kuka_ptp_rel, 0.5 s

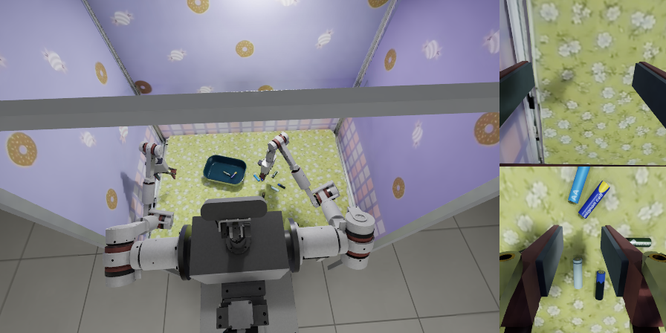R joints 142 -86 -120 -86 33 124 -15, 463 -144 93, 7 5 -100, 80 -60 2, 32. L joints -114 -86 102 -113 -13 133 -19, 477 399 108, 2 -2 -100, -1 -100 2, 78. Camera -162 -27 1298, 50 -3 -87, -7 -100 -1

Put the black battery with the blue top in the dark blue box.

R: PTP_REL {A1 -6.11, A2 9.67, A3 2.07, A4 -5.22, A5 2.66, A6 0.60, A7 -3.99}
R: GRIP(32.8)
